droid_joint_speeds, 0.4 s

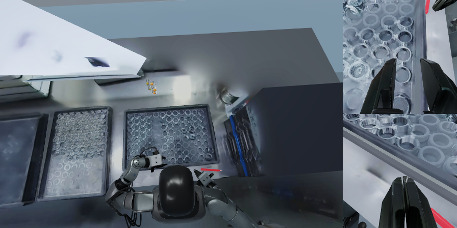R joints 43 -51 20 -37 12 -11 4, 113 -113 62, 70 53 -48, 61 -80 1, 0. L joints -13 57 -1 -51 -28 51 -59, 169 57 124, 7 -80 -60, -100 -9 0, 26. Camera 73 33 1053, 37 -2 -93, -5 -100 1

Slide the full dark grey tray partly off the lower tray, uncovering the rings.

[-0.01, 0.00, 0.00, 0.00, 0.00, 0.01, 0.00, 1.00, -0.10, -0.03, -0.41, -0.07, 0.00, 0.01, 0.33, 0.68]
